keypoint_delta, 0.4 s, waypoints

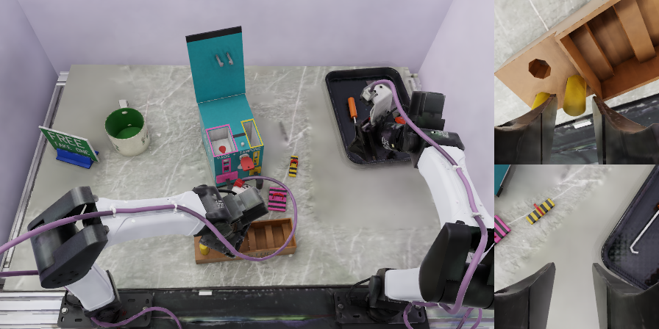R 283 794 525, -52 62 59, 75 0 66, 40. L -35 914 308, 10 97 23, 92 0 -39, 34. Camera 975, 2 87 50, 100 -3 0

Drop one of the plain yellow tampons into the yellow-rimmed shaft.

R490487475467472475444476485 L502495504504500498496500502
